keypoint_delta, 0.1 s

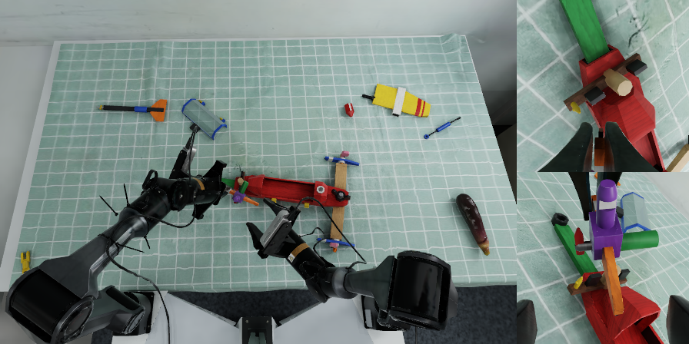R 5 821 205, -61 31 73, 54 -52 67, 71. L -82 818 268, 41 85 32, 42 -49 76, 6. Camera 928, 0 93 36, 100 0 0

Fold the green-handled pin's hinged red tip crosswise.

R488500503503506495496515494 L478498517481517480488507486
